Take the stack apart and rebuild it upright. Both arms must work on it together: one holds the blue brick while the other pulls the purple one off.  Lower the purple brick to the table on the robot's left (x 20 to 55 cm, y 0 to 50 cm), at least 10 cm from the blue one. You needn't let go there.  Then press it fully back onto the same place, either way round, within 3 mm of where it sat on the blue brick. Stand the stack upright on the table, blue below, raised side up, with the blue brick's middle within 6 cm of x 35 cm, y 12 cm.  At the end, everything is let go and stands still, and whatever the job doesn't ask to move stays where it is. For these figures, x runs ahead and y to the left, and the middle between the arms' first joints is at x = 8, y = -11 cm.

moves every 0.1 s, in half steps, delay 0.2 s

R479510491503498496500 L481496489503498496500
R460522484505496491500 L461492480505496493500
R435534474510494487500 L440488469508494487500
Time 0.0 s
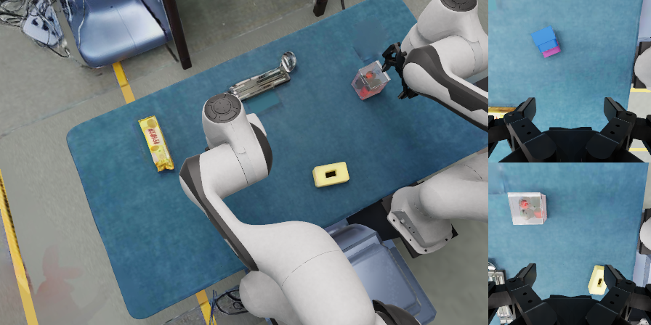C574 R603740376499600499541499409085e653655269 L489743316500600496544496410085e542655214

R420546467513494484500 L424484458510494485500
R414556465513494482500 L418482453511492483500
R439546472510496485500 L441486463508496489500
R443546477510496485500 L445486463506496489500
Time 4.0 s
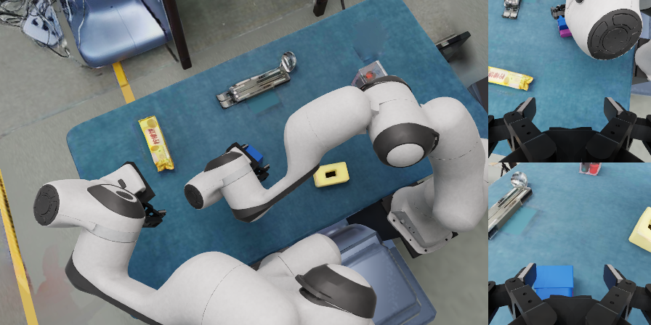C574 R507789336551566555572502431085e574684322 L442733292530593522559500419085e527650224

R458522496508498487500
R464516498506498489500
R469512501506498489500
R473510502505498491500
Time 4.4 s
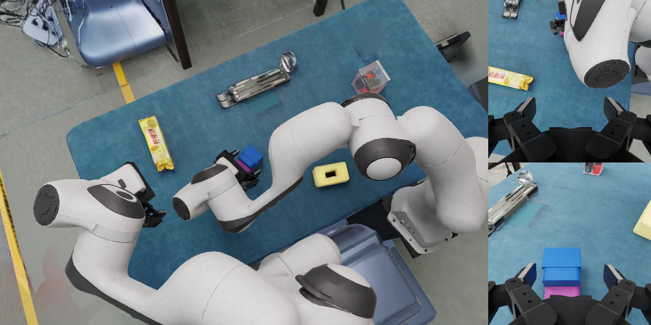C574 R501793334553563557573502431085e568693318 L442733292530593522559500419085e527650224

R476510500505498491500
R478510501505496491500
R478510501505496491500
R482508501505496491500
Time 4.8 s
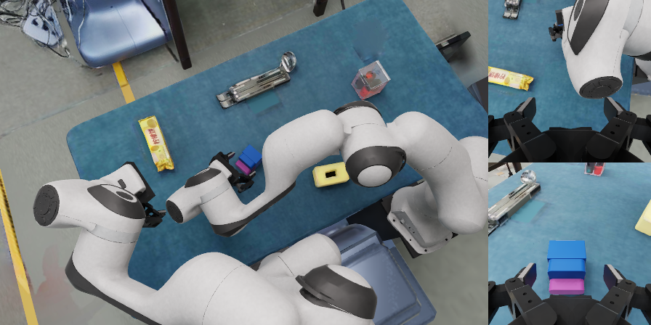C574 R498794333554561558573501432085e565698316 L442732292530593522559500419085e528650223

R487504504505498493500
R493502505505498493500
R495500507505498495500
R497498508505498495500
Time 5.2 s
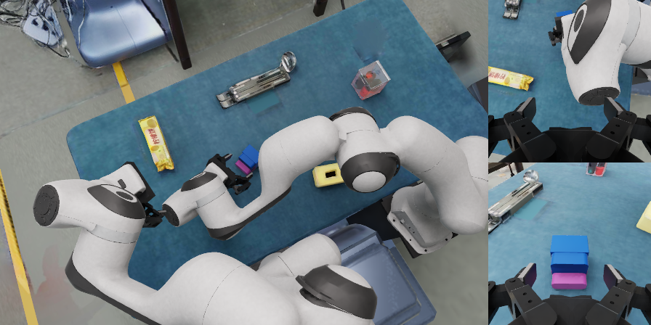C574 R496795332554560559573500432085e563701314 L442732292530593522559500419085e528650223

R497498508505498495500
R497500506
hold
hold
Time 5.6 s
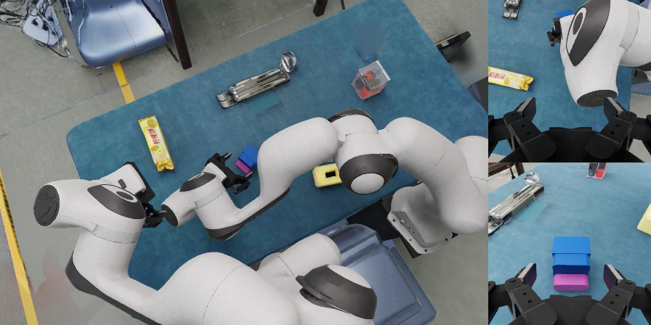C574 R496795333555558560574500432085e563702313 L442733292530593522558500419085e528650223

hold
hold
hold
hold
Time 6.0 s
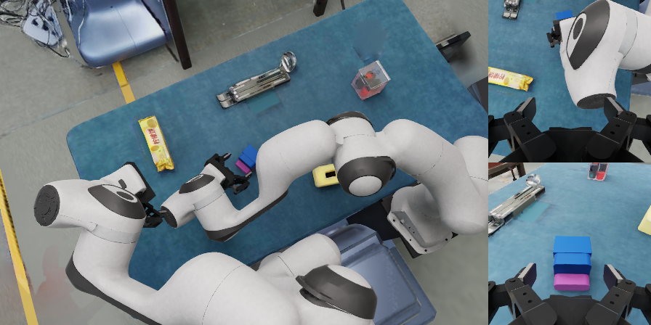C574 R495795333555557561574500433085e562704313 L442733292530593522558500419085e528650223

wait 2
R514512512
R529526525
R539536534498502500500
R543544537
R539544534
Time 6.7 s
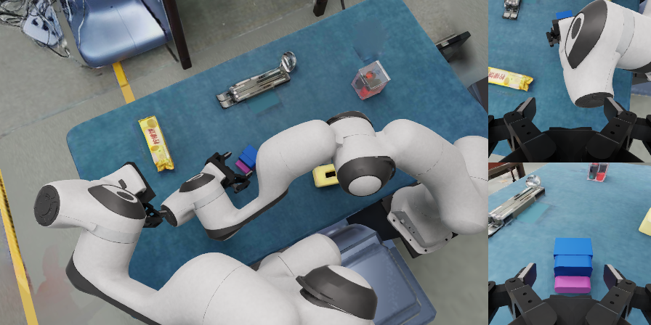C574 R497797335557556561574499432085e562704314 L442733292530593522558500419085e528650223

R533536525499502506500
R528528518499502508500
R524522512501500508500
R521518509501500508500
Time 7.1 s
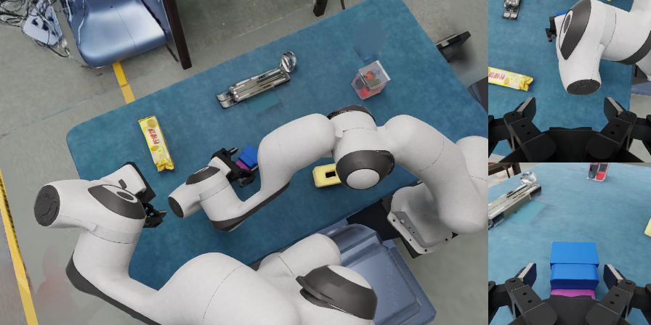C574 R501802340559555559573497431085e563704317 L442733292530593522558500419085e528650223

R521514509501500508500
R521514511501500508500
R521514511500500510500
R521512511500500510500
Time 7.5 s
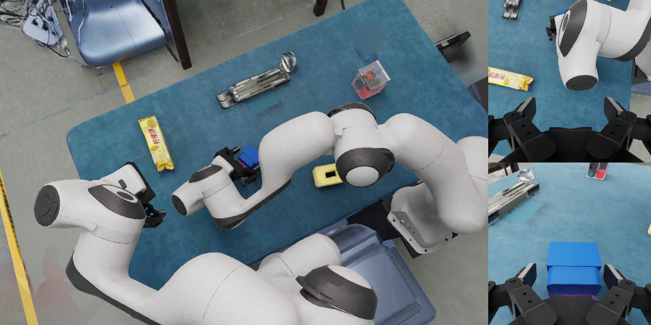C574 R503804341559555559572497431085e563704319 L442733292530593522558500419085e528650223

R517506509501500508500
R513502506501500508500
R512500502501500508500
R510500502501500508500
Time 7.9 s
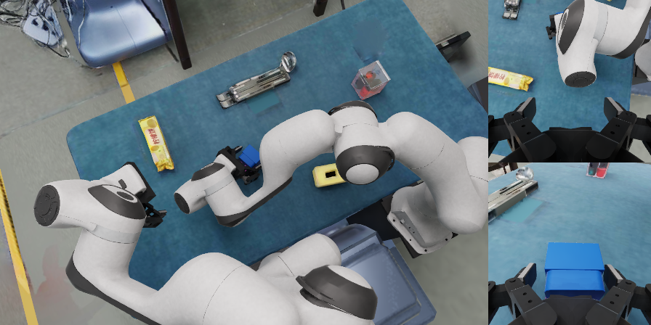C574 R505806343559555559572497431085e564704319 L442733292530593522558500419085e528650223

R510500500501500508500
R510500500501500508500
R512500500501500508500
R514502498
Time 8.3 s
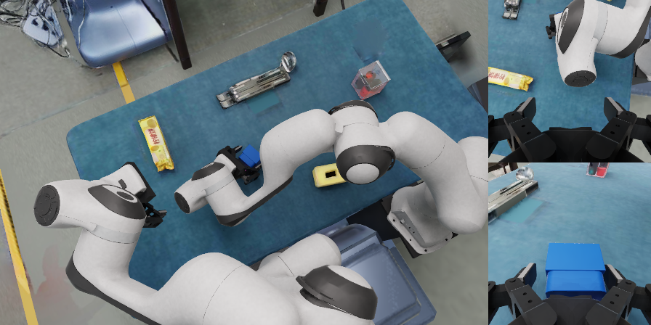C574 R504806343558556559572498431085e564702320 L442733292530593522559500419085e528650223

R515504496
R511506496
R505506493
R499504494
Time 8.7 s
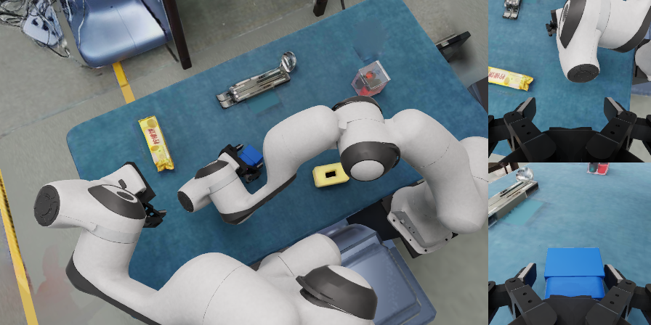C574 R506805344556557560572501431085e565700321 L442733292530593522559500419085e528650223

R497502495
R494502497
R494500497
R496500497
R496500497
R496500497
R496500497
R496502497
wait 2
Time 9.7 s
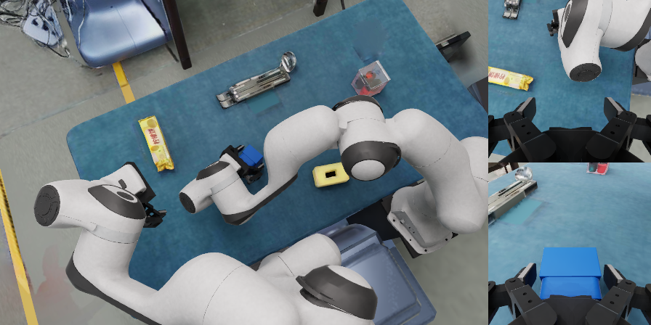C574 R506805343556558560573501431085e565699321 L442733292530593522559500419085e528650223

hold
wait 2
R500504500500500498460
R500502500500500498460
R500500500500500498460
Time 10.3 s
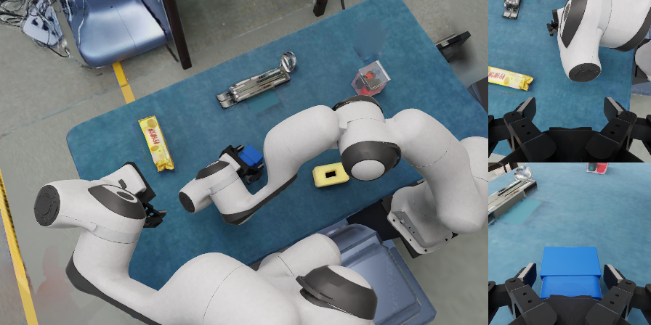C574 R506806343556558559572501431082e565700321 L442733292530593522559500419085e528650223

R500498500500500498460
R500496500500500498460
R500496500500500498460
R502496500500500498460
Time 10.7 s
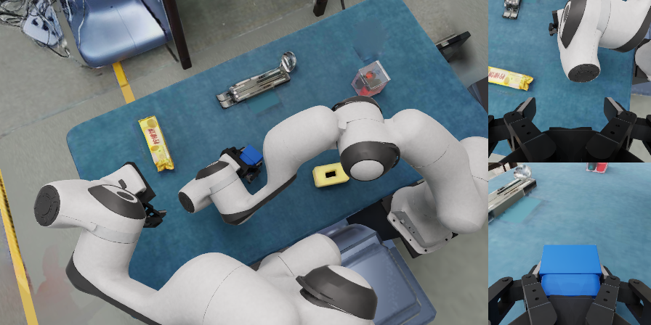C574 R506806343556558559572500431060e565700321 L442733292530593522559500419085e528650223

R502496500500500498460
hold
hold
hold
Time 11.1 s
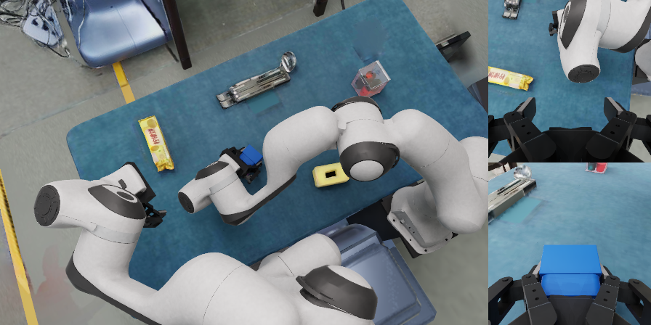C574 R506806343557558559572500431060e565700321 L442733292530593522559500419085e528650223

hold
R500474498
R499450496
R496422489497500504490
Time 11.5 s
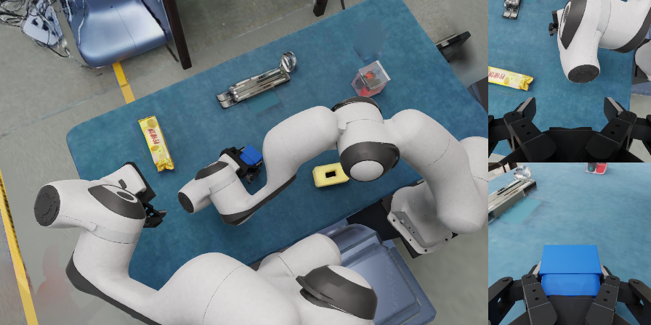C574 R506806343557557559572500431060e565700320 L442733292530593522559500419085e528650223

R495402483495498507490
R497388481492498511490
R499408478484500522490
R506436477475502531490
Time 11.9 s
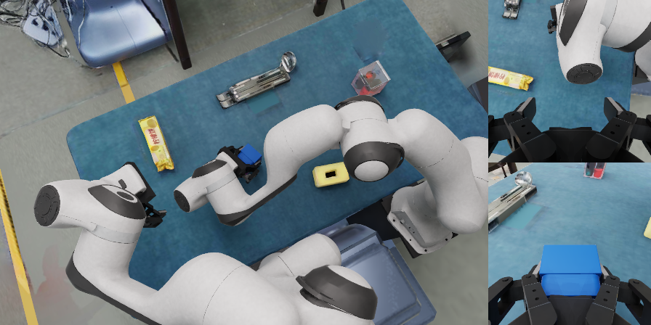C574 R503796340556560557571499430060e567695320 L442733292530593522559500419085e528650223

R512470477470502538490
R515492482467502543490
R519502481467502543490
R522506477467504545490
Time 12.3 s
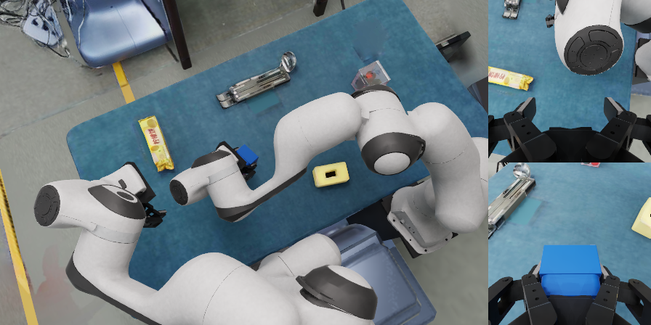C574 R500788335547575546570500429060e574685322 L442733292530593522559500419085e528650223

R522504473467504545490
R523502471469504546490
R523500469469506546490
R523500469469506544490
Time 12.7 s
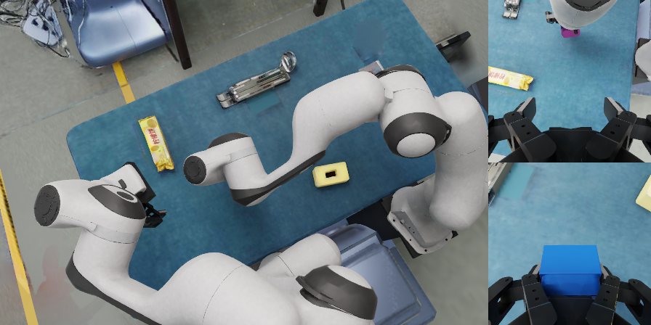C574 R498789331530591529568501427060e584675328 L442733292530593522559500419085e528650223

R523500469469504544490
R523500469469504544490
R523500469469504544490 L516518504
R525500469469504544490 L531538509
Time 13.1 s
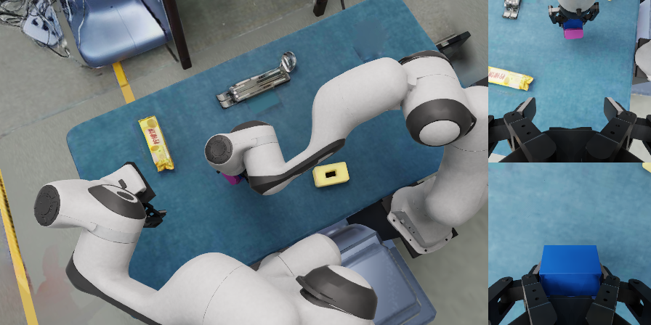C574 R496789326510599511565502424060e593669331 L442733292530593522559500419085e528650223

R524500473472504540490 L550558514
R526500478474504535490 L562570516
R524500477479502531490 L568574517
R523500483486502522490 L551554510
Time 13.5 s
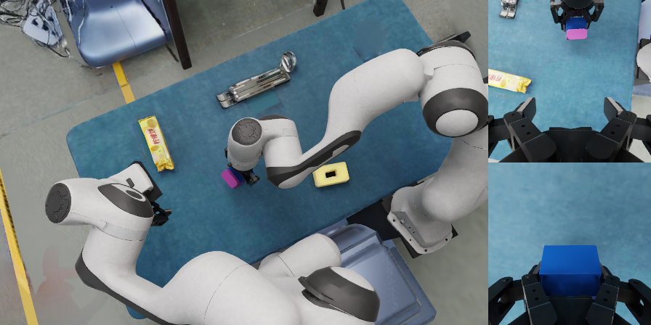C574 R495789322490599494563501422060e600666334 L447739294530593521558499419085e529650222

R521500481486502522490 L551552510
R517500478484502524490 L551554512
R516500476480502527490 L558562515
R517502480482502524490 L551552512
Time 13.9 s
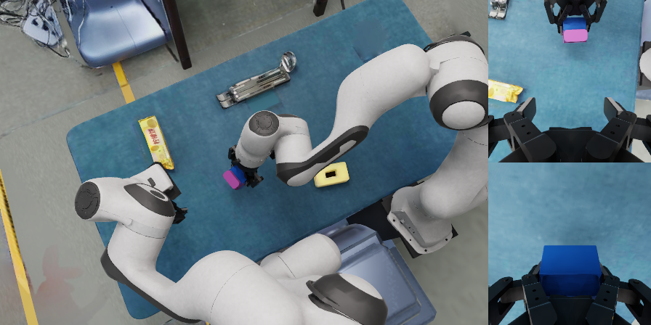C574 R495789320480597486562502421060e604665338 L455749296530593521558499419085e531651220

R515506480480502523490 L552554514
R512508476478502525490 L556556517
R509508471475504529490 L561562522
R510506473480502525490 L552550520
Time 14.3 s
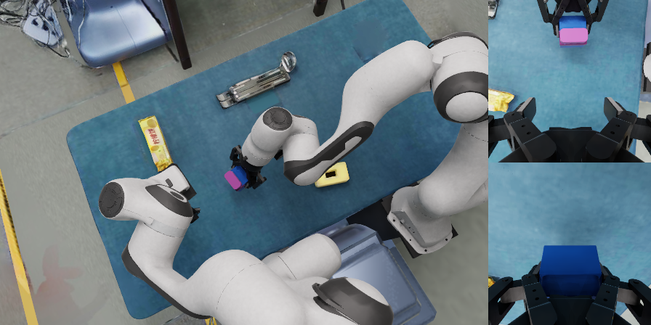C574 R495789319470593479561502421060e606666342 L462758297529593520558499418085e532652219

R510526471480502523490 L555552523505496497500
R509544469481502521490 L557554525505496497500
R507562467481502521490 L562560528505496497500
R509556471485502518490 L551548522505498497500
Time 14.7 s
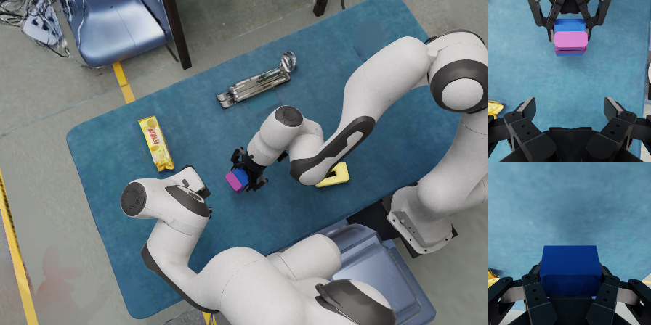C574 R494791316460587471560501420060e606671348 L469767299529594520558499418085e532652219

R508560473490500515490 L551552522505498497500
R506554477494500511490 L547550521
R505548483499500508490 L545552521
R502540486499500508490 L542550519
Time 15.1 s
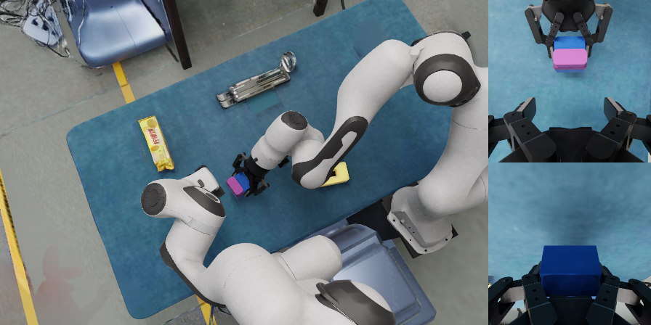C574 R495801314456583466559498419060e603678352 L477775302529593521558501418085e531652219

R500528490501500508490 L532542515
R497522493501500508490 L524534514
R498520498501500508490 L518528513
R498518498501500506490 L514524512
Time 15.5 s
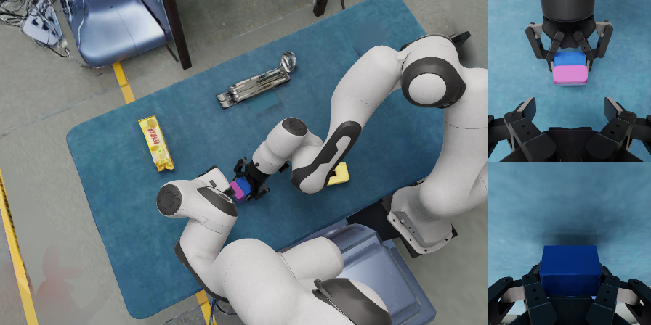C574 R495806312456583466559498419060e599681353 L483781304529593522558501419085e529651220

R498516498501500506490 L513522510
R498514498501500508490 L511522510
R499514496501500508490 L511522508
R501514496501500508490 L511522508
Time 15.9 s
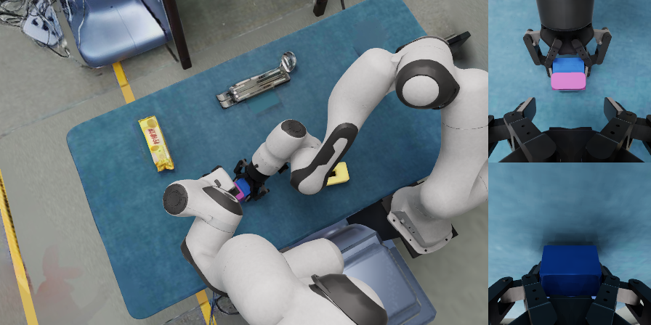C574 R495809312456583466559498419060e597683353 L485784305529593522559501419085e527651222

R501510496501500506490 L509518507
R503510496 L505514507
R505510497 L501510506e493492529
R505510497 L497508504
